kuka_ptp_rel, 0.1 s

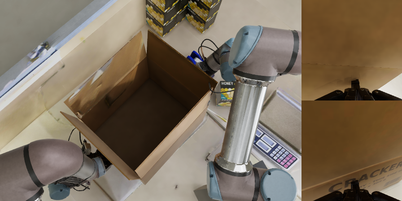R joints 56 -37 110 -136 -57 -309, 523 -325 231, 3 65 -75, 100 -9 -3, 0. L joints 86 -28 119 -155 -146 -97, 377 132 224, -36 -78 -51, -84 4 53, 0. Camera 167 73 1574, 27 -15 -95, -49 -87 0

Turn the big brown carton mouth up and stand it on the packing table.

R: PTP_REL {A1 0.29, A2 0.18, A3 -0.45, A4 0.09, A5 0.13, A6 0.31}
R: GRIP(0.3)
L: PTP_REL {A1 0.15, A2 0.00, A3 -0.48, A4 0.68, A5 0.07, A6 0.24}
L: GRIP(0.0)
